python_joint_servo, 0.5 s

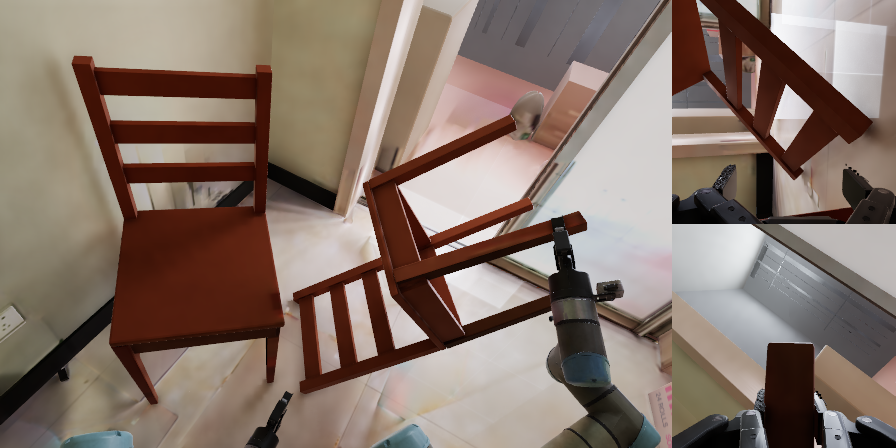R joints 27 -84 64 -187 -35 -104, 544 -607 872, 96 -10 25, 14 -62 -78, 36. L joints 8 -84 131 -29 37 76, 406 -71 157, 87 -45 -19, -17 10 -98, 87. Camera -10 8 1447, 66 -15 -74, -5 -99 16
right.servo_j([0.463, -1.460, 1.120, -3.267, -0.611, -1.818])
right.gripper.move(0.036)
left.servo_j([0.145, -1.471, 2.290, -0.504, 0.644, 1.331])
left.gripper.move(0.087)

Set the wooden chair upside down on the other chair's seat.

right.servo_j([0.478, -1.473, 1.115, -3.263, -0.618, -1.827])
right.gripper.move(0.000)
left.gripper.move(0.088)
